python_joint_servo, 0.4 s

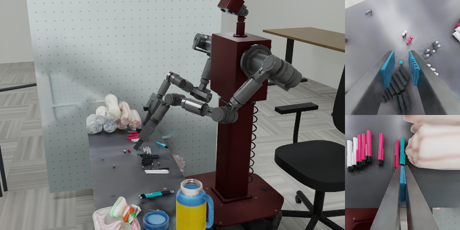R joints 109 -87 57 106 -6 -97 -142, 389 -318 51, 49 -6 -87, -10 -100 1, 0. L joints -121 -112 152 -59 -2 64 -32, 508 -33 53, 44 -31 -84, -57 -82 1, 24. Camera 945 1682 855, -32 -88 -34, -94 34 0
right.servo_j([1.897, -1.522, 0.986, 1.842, -0.108, -1.695, -2.487])
right.gripper.move(0.000)
left.servo_j([-2.120, -1.955, 2.646, -1.027, -0.027, 1.111, -0.557])
left.gripper.move(0.024)

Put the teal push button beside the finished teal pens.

right.servo_j([1.780, -1.500, 0.898, 1.748, -0.335, -1.407, -2.351])
left.servo_j([-2.096, -1.956, 2.645, -0.939, -0.003, 1.010, -0.559])
left.gripper.move(0.019)
